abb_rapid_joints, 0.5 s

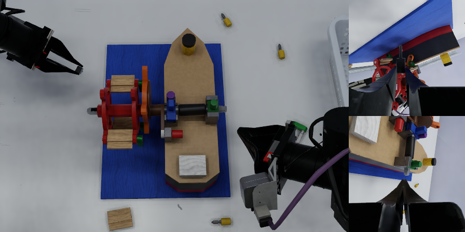R joints 20 57 29 -5 -43 -89, 256 -114 149, 34 85 -40, 54 18 83, 0. L joints 3 126 103 -67 36 -54, 406 201 96, 2 -59 -81, 83 -43 34, 12. Camera 4 4 860, 37 0 -93, 2 -100 1
T_ROB_R: MoveAbsJ [20.3,57.0,29.0,-5.5,-43.1,-88.7], vmax, fine, tool0;
T_ROB_R: g_MoveTo 0.0;
T_ROB_L: MoveAbsJ [2.7,125.5,102.6,-67.3,35.8,-54.2], vmax, fine, tool0;
T_ROB_L: g_MoveTo 12.2;

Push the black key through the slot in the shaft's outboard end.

T_ROB_L: MoveAbsJ [2.4,110.8,87.1,-70.1,42.1,-74.9], vmax, fine, tool0;
T_ROB_L: g_MoveTo 0.0;
